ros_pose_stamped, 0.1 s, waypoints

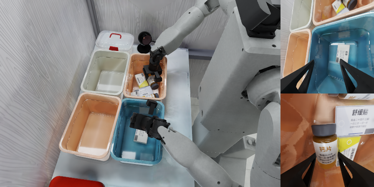R 365 -325 38, 9 4 -100, 91 40 10, 62. L 400 57 193, 43 -49 -76, -88 -6 -46, 72. Camera 351 451 1030, 6 -54 -84, -99 -11 0
right_pose: {position: {x: 0.3645, y: -0.3250, z: 0.0378}, orientation: {x: 0.548, y: 0.835, z: 0.041, w: 0.026}}
right_gripper: {position: 0.0615}
left_pose: {position: {x: 0.4000, y: 0.0568, z: 0.1931}, orientation: {x: 0.641, y: -0.684, z: 0.347, w: 0.010}}
left_gripper: {position: 0.0719}

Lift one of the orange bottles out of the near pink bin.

right_pose: {position: {x: 0.3641, y: -0.3253, z: 0.0373}, orientation: {x: 0.547, y: 0.836, z: 0.041, w: 0.024}}
right_gripper: {position: 0.0632}
left_pose: {position: {x: 0.4036, y: 0.0513, z: 0.2074}, orientation: {x: 0.636, y: -0.671, z: 0.381, w: 0.034}}
left_gripper: {position: 0.0732}
